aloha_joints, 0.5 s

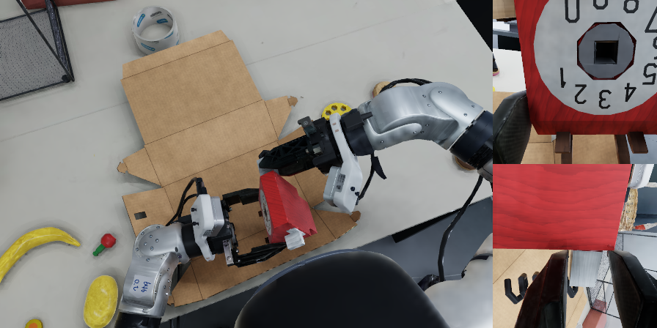R joints -62 -76 50 1 3 -54 31, 260 -56 169, 12 88 -46, 20 43 88, 23. L joints -27 29 -25 -3 -41 9 -65, 202 -41 119, -13 -98 12, -98 15 16, 74. Camera 94 45 674, 34 -13 -93, -36 -93 0
[-0.475, 0.508, -0.441, -0.057, -0.713, 0.164, -1.143, 0.91, -1.081, -1.332, 0.867, 0.018, 0.053, -0.935, 0.539, 0.28]

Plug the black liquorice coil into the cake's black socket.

[-0.475, 0.510, -0.441, -0.054, -0.712, 0.165, -1.143, 0.41, -1.102, -1.467, 0.944, 0.159, 0.442, -1.082, 0.763, 1.00]
